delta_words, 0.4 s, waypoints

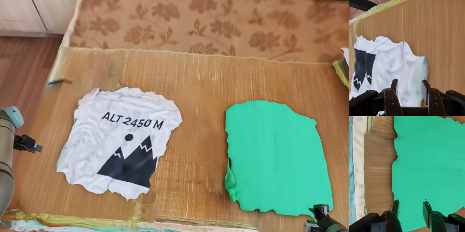R 493 1094 222, 4 85 52, 6 -52 85, 40. L -562 1105 486, 61 79 -7, -79 61 10, 40. Camera 1257, 0 86 50, 100 0 0

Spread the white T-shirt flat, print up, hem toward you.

R right 0 open 1 L left 5 up 31 tipaway 0 close 1
